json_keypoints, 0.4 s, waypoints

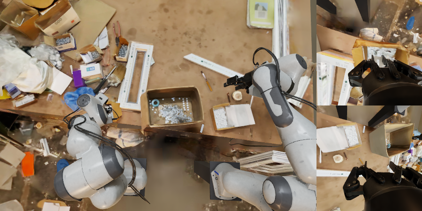R 491 -238 330, -4 46 -89, 3 89 46, 83. L 355 498 79, -3 -2 -100, -21 98 -2, 34. Camera 174 135 1285, 20 1 -98, 4 -100 0
{"right": {"points": [496.1, -293.4, 436.6, 489.7, -284.2, 306.4, 493.2, -192.5, 353.6]}, "left": {"points": [357.9, 500.8, 198.8, 348.9, 524.4, 78.4, 360.2, 471.7, 79.3]}}

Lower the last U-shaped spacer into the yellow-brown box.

{"right": {"points": [516.1, -347.0, 436.5, 509.7, -370.1, 307.2, 516.7, -265.9, 333.0]}, "left": {"points": [362.0, 497.6, 189.4, 355.0, 529.7, 69.3, 367.7, 464.6, 69.5]}}
